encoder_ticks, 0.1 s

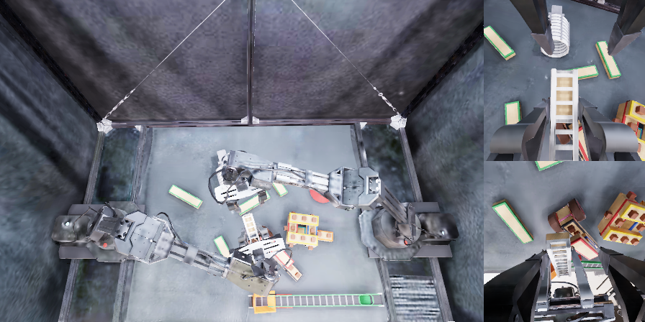R joints -10 38 -49 12 113 70, 39 10 197, -23 -18 -96, 26 -96 12, 55. L joints -19 38 -26 38 102 52, -18 6 148, 70 14 -70, 29 -95 9, 31. Camera -188 18 1056, 40 2 -92, 0 -100 -2
1929,2476,1489,2187,3333,2844,55,1833,2475,1749,2479,3212,2639,31

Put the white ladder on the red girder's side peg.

1931,2463,1491,2186,3332,2845,56,1844,2479,1737,2495,3201,2653,0
